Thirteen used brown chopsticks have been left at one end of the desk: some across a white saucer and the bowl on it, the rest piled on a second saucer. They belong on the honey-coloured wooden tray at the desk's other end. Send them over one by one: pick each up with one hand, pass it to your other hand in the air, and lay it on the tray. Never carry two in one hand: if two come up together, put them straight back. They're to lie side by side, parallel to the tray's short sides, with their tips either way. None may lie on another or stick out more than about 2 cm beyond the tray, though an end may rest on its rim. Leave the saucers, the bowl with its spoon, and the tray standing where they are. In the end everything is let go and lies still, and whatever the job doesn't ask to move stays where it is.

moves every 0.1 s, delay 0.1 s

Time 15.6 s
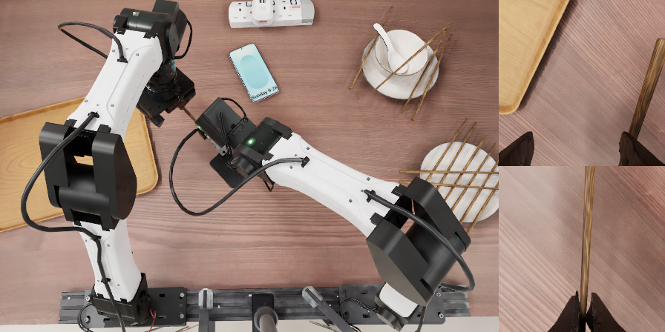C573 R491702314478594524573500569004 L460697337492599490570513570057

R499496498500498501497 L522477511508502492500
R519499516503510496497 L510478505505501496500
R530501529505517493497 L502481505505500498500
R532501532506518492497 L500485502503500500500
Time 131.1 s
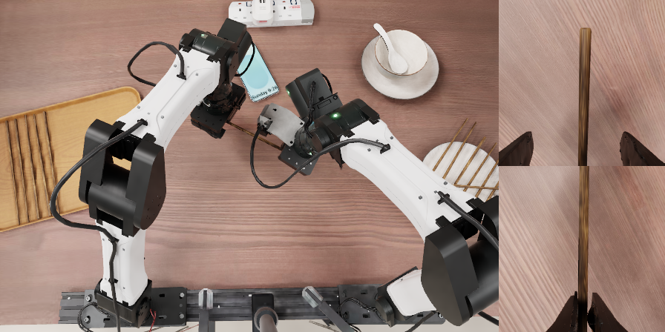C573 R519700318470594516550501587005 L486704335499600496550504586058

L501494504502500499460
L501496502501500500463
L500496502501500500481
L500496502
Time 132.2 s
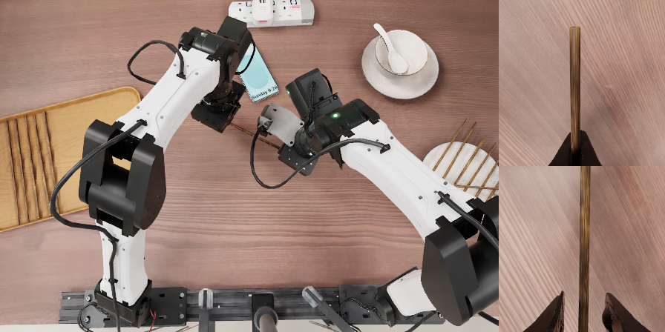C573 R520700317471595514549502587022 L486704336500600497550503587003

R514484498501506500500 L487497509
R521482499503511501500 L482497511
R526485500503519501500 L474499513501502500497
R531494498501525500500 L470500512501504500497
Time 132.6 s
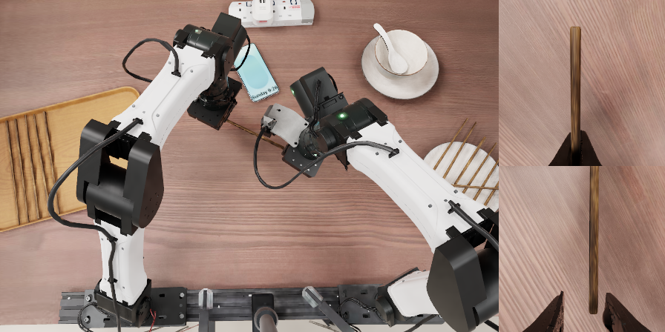C573 R523693317470593519555501583022 L481703339501600498548502587003

R534505494498529499500 L468501509500507500497
R535511494497531498500 L468501505500509501497
R533510496498532498500 L468502501500510501497
R531508497499532498500 L467503497499511501497
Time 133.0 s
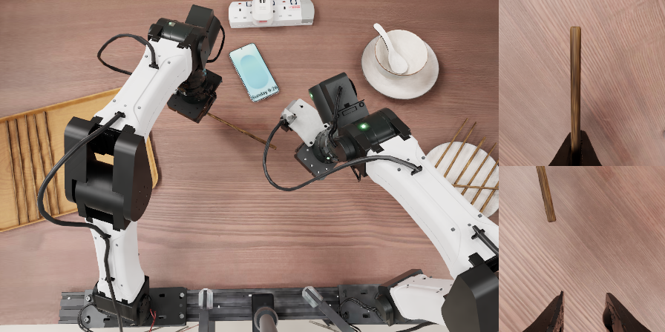C573 R530694315475594524574502567022 L472704342501600497552502585003

R531508497499532498500 L466503493499511501497
R532508498500533498500 L466499493500512500497
R532509498500533498500 L467497493501512500497
R532509497500533498500 L467496493501513500497
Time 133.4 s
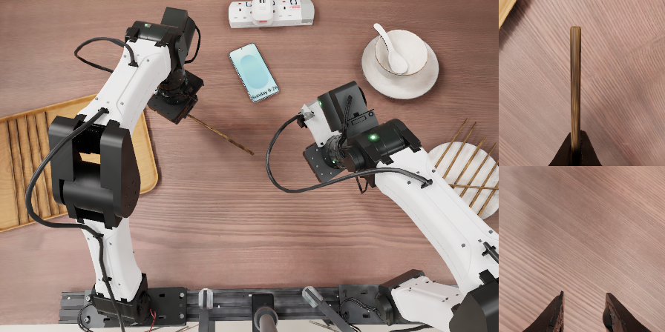C573 R535694314482594529588502548022 L463706341501600496558503582003

R531509497500534498500 L467497492501513500497
R531508497500534498500 L467498492501513500497
R531508497500534498500 L467499491501513500497
R532509496500534498500 L468498491501514500497
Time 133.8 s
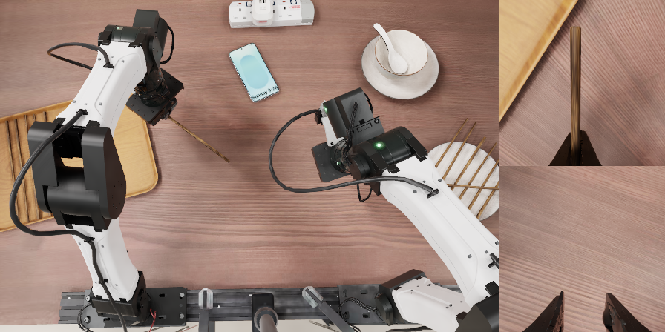C573 R541694314491594533598503519022 L452706340501600496565502576003

R532509495499534497500 L468498491501514500497
R533510493499534497500 L469498492501514500497
R533509493499534497505 L469499491501514500497
R533509493499534497505 L469499491501514500497
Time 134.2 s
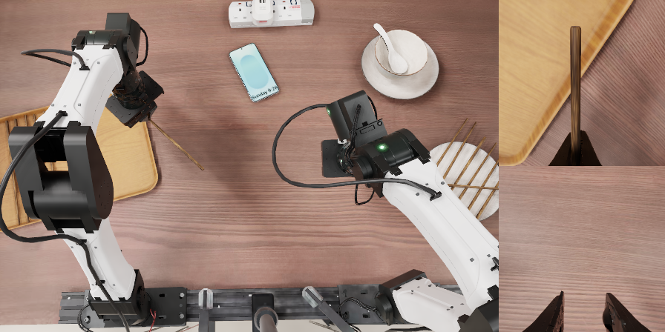C573 R546695313501594533600502491026 L442707340501600496572501569003

R533508493500534497500 L469499491501514500497
R532508493500534497500 L469498491501515501497
R532508493500533497500 L470498491500515501497
R532508493500533497500 L470498491500515501497
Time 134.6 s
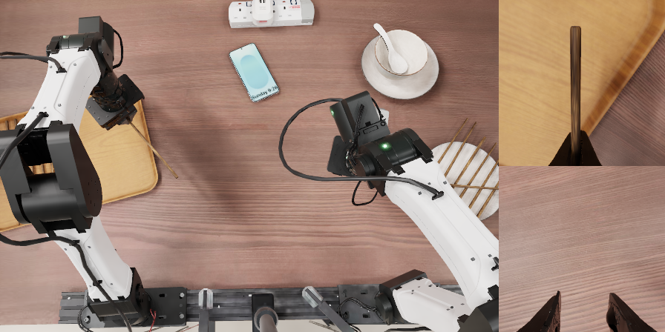C573 R551695313508595531595502468027 L434708339502600497578501562003

R532508494500533496500 L468499491501514501497
R532508494500533496500 L468500491501514501497
R531508495500533496500 L468500491500514501497
R531507496500533496500 L469501491499514500497
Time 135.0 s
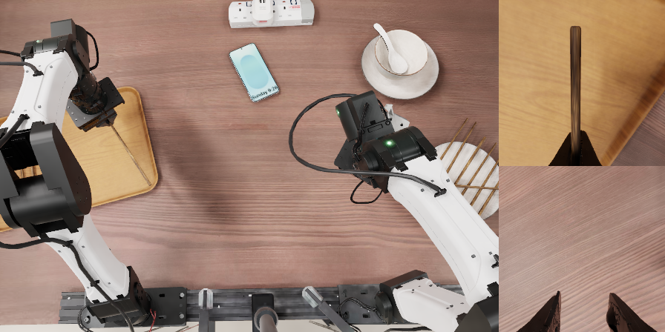C573 R557696311516595527582502443027 L424708338502600498584500554003

R530505496501533496500 L469502492500514501497
R530503498502533496500 L468502494500514501497
R529501500503533496500 L469503495500513500497
R529500500503533496500 L468504497500513501497
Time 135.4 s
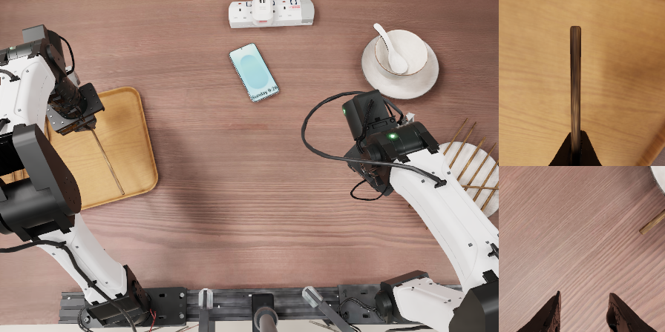C573 R563698309524595518563499422027 L414708336502600498589499546003

R530500500502532496500 L468506497499513500497
R530500499502532496500 L468507496499513500497
R530500499502532495500 L468507496499512500497
R530501498502531495500 L468507496499512500497
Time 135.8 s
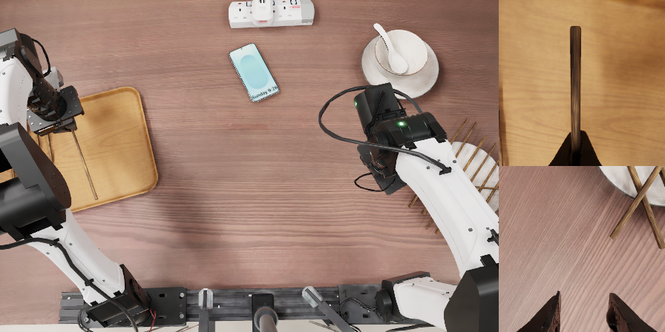C573 R569698308528596510538498408027 L404709335502600499592499538003

R532502498502531495500 L470511496499511500497
R533503498502531495500 L471514496498511500497
R532507497502529495500 L477520495498509500497
R530510497502526495500 L483523497498507500497
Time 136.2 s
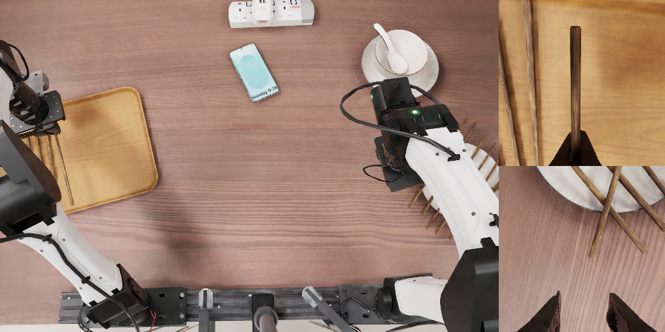C573 R577700308530595501508498400027 L395712335502600499595499531003

R526510496501521495500 L488521497499506500497
R521512496500515495500 L493519495498504500497
R517513497500509495500 L496517494497503499497
R516514495499506495500 L499518492496503499497
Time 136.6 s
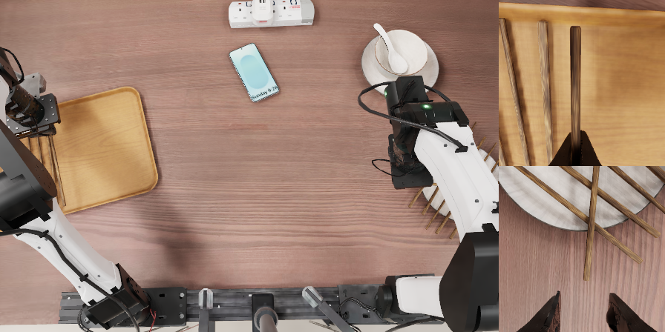C573 R580702308530595499497500400027 L393715336501600501596499529003

R515516492498505495500 L500519491496502499497
R515518489497505495500 L499518491497502499497
R515518488496504495500 L500519489496502498497
R515518488496504495500 L501519488496502498497
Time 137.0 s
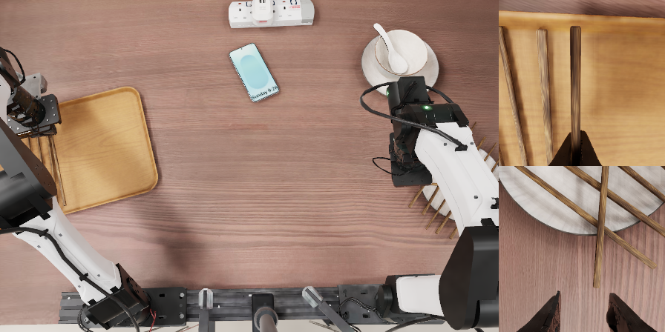C573 R581704309530595500495501400027 L392717337500600501596499528003

R514515488496504495500 L501518488496502498497
R513512488496503495500 L501516488495502498497
R513510488497503495500 L501514489495501498497
R513509489497503495500 L501514489496501499497
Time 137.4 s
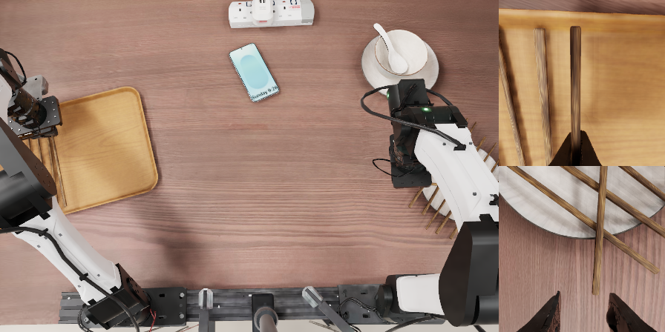C573 R582706309530595499495501400027 L392718336501600501596499528003

R513509489496503495500 L500513490496501499497
R513508489497503495500 L501512490496501499497
R512508489497503495500 L501511490496501499497
R512508489497503495500 L501511490496501499497
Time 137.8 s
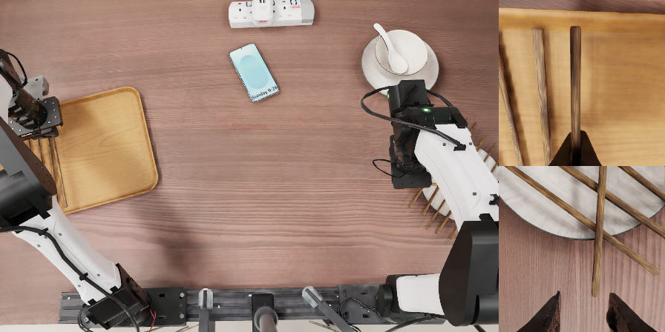C573 R582706309530595499494501400027 L392718336501600501596499528003

R512508489497503495500 L501511490496501499497
R512508489497503495500 L501511490496501499497
R512508489497503495500 L500510491496501499497
R510505492497502496500 L499508493497501499497
R507503496498502497500 L499505495
R504502498 L499502496
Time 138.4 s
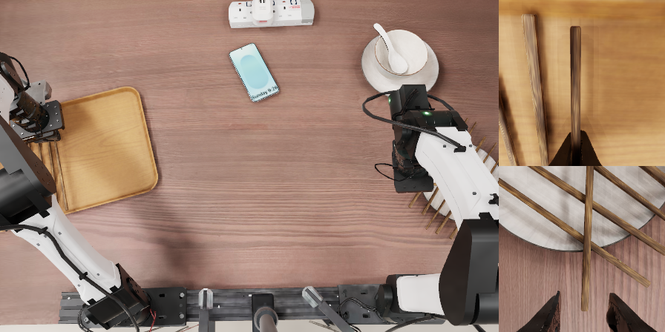C573 R584707306533594496493499400027 L393721335502600498596499528003

R502502498 L499502496
R502501499 L499502496
R502501499 L499502496
R501501499 L499502496
R501501499 L499502496
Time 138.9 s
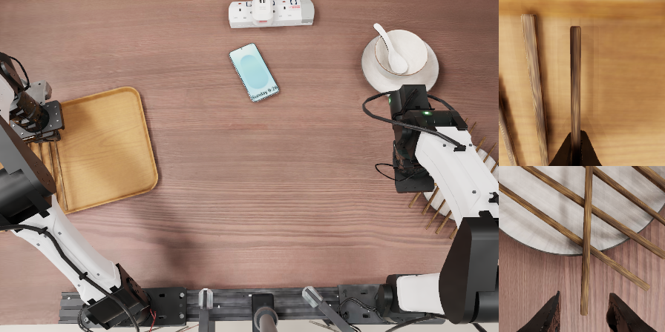C573 R585708306534594496493498400027 L393721335502600498596499527003

R501501499 L499502496
R501501499 L499502497
R501501499 L500502497
L500502497
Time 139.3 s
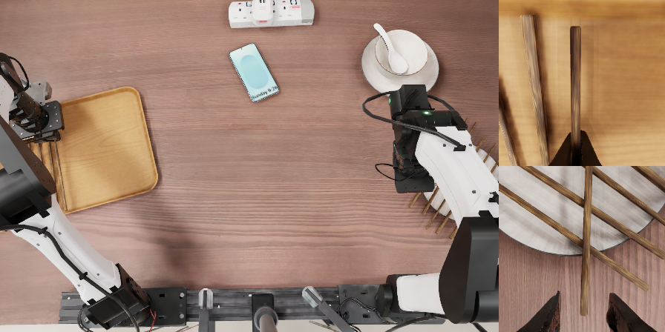C573 R585708306534594496493498400027 L393721335502600498596499527003

L500502497
L500502497
L500502497
R501505499 L500502497499500500514
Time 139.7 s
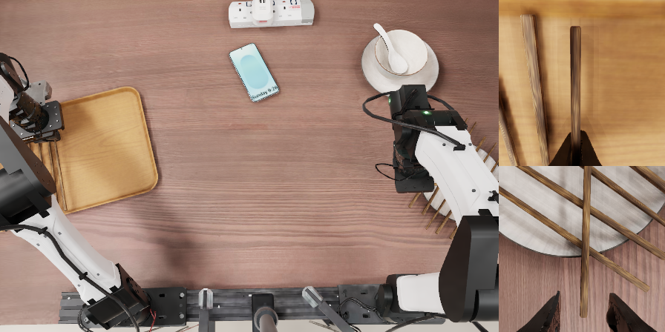C573 R585708306534594495492498400027 L393721335502600498596499527003

R501509499 L500502497499500500511
R501513498 L499502497499500500507
R501513497 L498502497
R501512497 L498502497
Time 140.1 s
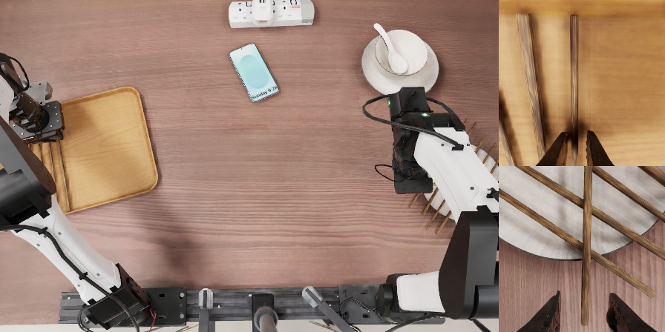C573 R585711306534594496491498400027 L393721335503600499596498526014

R501508497 L498502497
R501507498 L498502497
R501508499 L498502497
R501509498 L498502497
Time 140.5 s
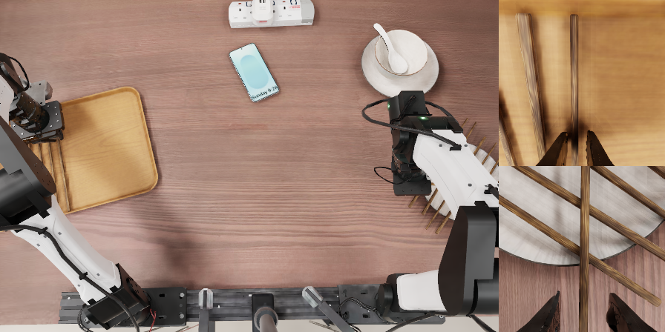C573 R586713306534594496491499400027 L393721335503600499596498526014

R500507497 L498502497
R500506498 L498502497
R500504499 L498502497
R500503499 L498502497
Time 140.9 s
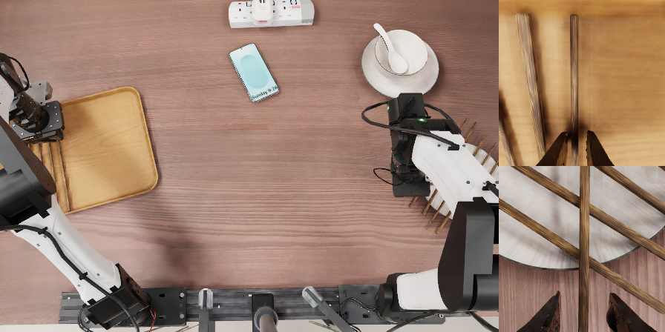C573 R586715306534594495491499400027 L393721335503600499596498526014

R500502498 L498502497
R500502499 L498502497
R500502499 L498502497
L498502497
L498502497
L498502497
L498502497
L498502497
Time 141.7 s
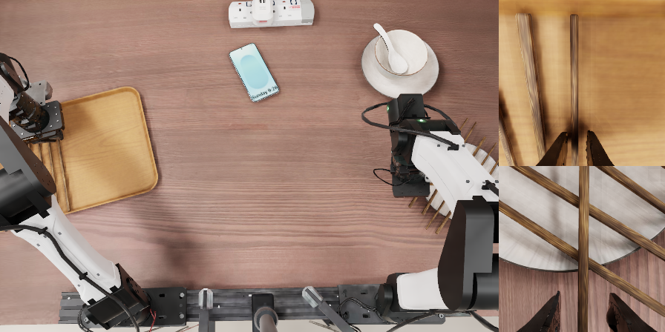C573 R586715306534594495491498400027 L393721335503600499596498526014

L498502497
L498502497
L498502497
R500500500500500500472 L498502497
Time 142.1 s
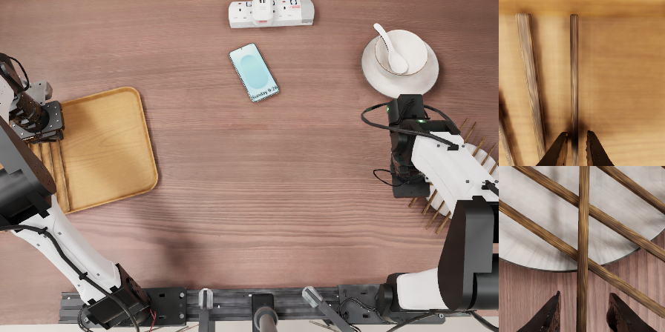C573 R586715306534594495492498400027 L393721335503600499596498526014

R500500500500500500472 L498502497
R500500500500500500491 L498502497
R500500500500500500495 L498502497
R500500500500500500495 L498502497
